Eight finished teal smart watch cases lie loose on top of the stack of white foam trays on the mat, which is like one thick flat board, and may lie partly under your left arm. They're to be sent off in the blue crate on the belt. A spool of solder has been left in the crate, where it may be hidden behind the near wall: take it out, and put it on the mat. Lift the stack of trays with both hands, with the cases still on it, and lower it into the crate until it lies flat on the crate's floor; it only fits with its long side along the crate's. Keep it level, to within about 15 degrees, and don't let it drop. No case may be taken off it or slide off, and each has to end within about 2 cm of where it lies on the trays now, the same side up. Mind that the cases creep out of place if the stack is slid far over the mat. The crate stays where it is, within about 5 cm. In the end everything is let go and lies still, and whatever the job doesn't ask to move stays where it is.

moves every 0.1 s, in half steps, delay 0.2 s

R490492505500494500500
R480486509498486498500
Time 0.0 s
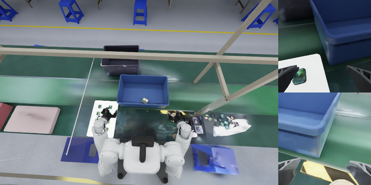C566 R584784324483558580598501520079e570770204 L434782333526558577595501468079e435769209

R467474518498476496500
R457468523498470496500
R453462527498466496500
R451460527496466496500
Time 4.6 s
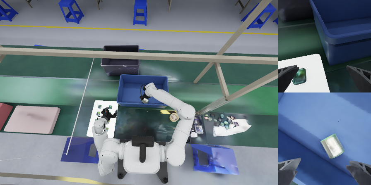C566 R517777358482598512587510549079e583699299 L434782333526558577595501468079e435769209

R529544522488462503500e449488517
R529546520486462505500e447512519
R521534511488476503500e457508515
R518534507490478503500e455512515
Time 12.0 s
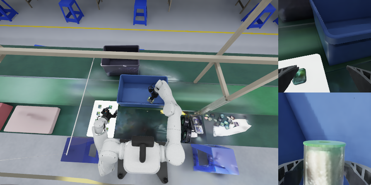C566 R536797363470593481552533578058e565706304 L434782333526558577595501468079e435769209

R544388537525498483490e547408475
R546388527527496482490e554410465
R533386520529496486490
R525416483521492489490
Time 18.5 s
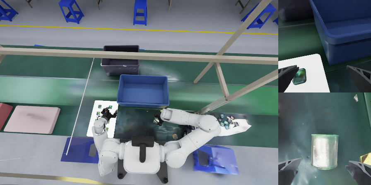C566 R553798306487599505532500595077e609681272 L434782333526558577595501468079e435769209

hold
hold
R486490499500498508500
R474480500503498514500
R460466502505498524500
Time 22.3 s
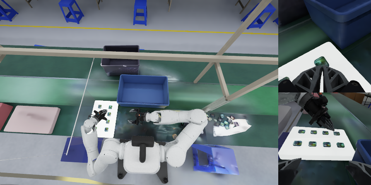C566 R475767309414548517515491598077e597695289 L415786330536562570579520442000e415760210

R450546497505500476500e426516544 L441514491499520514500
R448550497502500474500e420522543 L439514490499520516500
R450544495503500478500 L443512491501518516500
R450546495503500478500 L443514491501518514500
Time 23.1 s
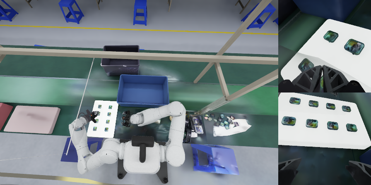C566 R457788308437575521512482598077e564699304 L393792326542569559552535422000e401750217

R450546497503502478500 L441520487499520516500
R452544495503500478500 L439524490499516512500
R452546499503502476500 L434524494501514510500
R452542499505502478500 L434524498500512508500e470462538
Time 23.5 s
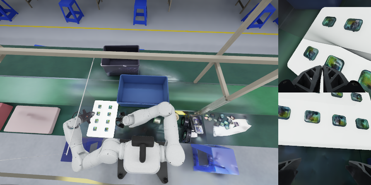C566 R448797308452584523509478597077e547704305 L381794325543572554536541416000e395743222

R466528500503500486500e449534487 L456518499498506504500e475464525
R486512501e486528495 L464518496
R496504500 L466520496
L466516502
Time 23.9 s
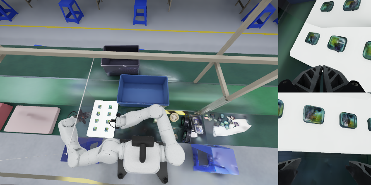C566 R442803308461589525507476597077e535709303 L372798324543574552530543414000e390738228

L474514504500500502500
L480510501
L482508501e491484515
L484506501e491482513
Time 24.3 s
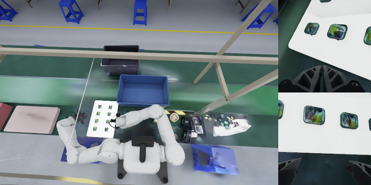C566 R441803308461589525507476597077e535710303 L366801324542574552529543414000e389736232

L488508497
L490508499
L490504503
L490504503
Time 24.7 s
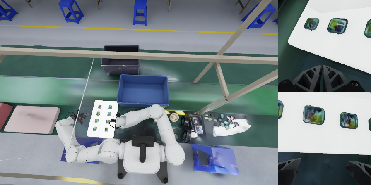C566 R441803308461589525507476597077e535710303 L364802324542575551529543414000e388734234

L492504500
L494500500
Re506508502
Re504508502
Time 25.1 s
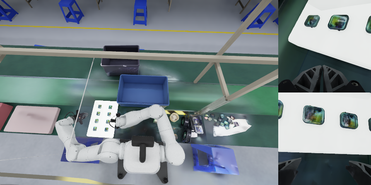C566 R441803308461589525507476597077e535710303 L362803325542574552529543414000e388734235

hold
hold
hold
hold
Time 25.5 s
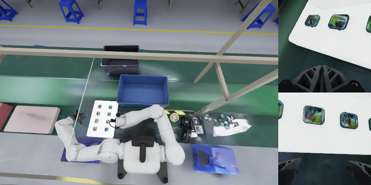C566 R441803308461589525507476597077e535711303 L362803325542574552529543414000e388734236

R498512500 L506512500
R496524500 L510526501
R494540496 L518540499
R494546496 L520544499
R496532496e498534494 L514530499
R490524497e498534494 L518520501
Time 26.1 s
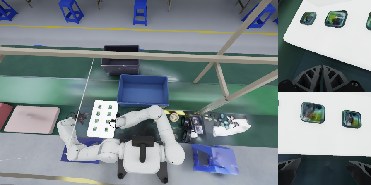C566 R440809309461588526508475597077e534715302 L365809325542575551529543414000e389736235

R484522495 L520518501
R484522495 L526522496
R490514497 L516512497
R488504499 L514506497
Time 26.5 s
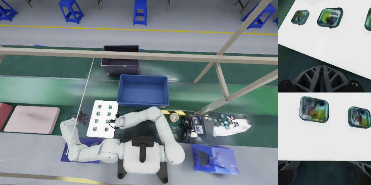C566 R438814309461589525508476597077e532719301 L368813325542575551529543414000e390738234

R486498499500500502500e500516496 L512502497500502500500
R486498497e502518496 L514504497
R486496497 L512504497
R484494497500500506500 L514506495
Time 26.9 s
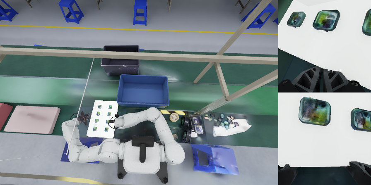C566 R437814309462589526507475597077e531721300 L370813324542575551528543414000e390739233

R480490497500498508500 L516506495500502496500
R478488497502498508500 L518508493500504496500
R474486498502498508500 L520508491498504496500
R476486497502500508500 L520510493498504496500
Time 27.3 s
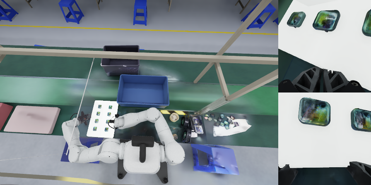C566 R436815309462589526507475597077e531722300 L370813324542574552529543415000e390739232

R476486497500500508500e502510498 L520510493498504496500
R476486497500498508500e502510498 L520508493498506496500
R476486497501500510500 L520508493498506496500
R476486497501500510500 L520508493500506498500
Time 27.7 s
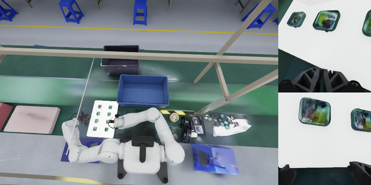C566 R436815309462589526507475597077e531723300 L370814324542574552530543415000e390739233

R476486497500500508500 L520508493
R476486497500500508500 L520508493
R476486497500500508500 L520508493
R476486497500500508500 L520508493
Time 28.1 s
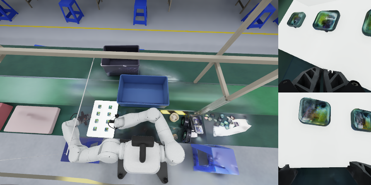C566 R436815309462589526507475597077e531724300 L370814324542574552529543415000e390739233

R474482498500498508500 L520504495498504496500
R472478500501496510500 L520500497500506496500
R472472500501496510500 L520492495500506496500
R470464498503498510500 L522486497500506496500
R470460498503498510500 L522484499500506498500
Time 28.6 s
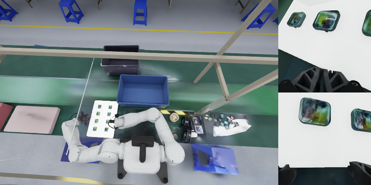C566 R436814309461589525506475597077e532723300 L369813324543574552530543415000e390739232

R472458498501498510500 L522484499500506498500
R472464496501498510500 L524488497500506496500
R472468496501498510500 L524492499500506496500
R472472496500498508500 L524496499500506498500
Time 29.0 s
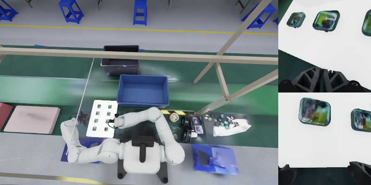C566 R436811309461588525506475597077e532721300 L369810324542574552530543415000e390737231

R472474498500500508500 L524498499500506498500
R472478496501500510500 L524502499500506498500
R472478496503498510500 L522502499500506496500
R472478496503498510500 L522502497500506496500
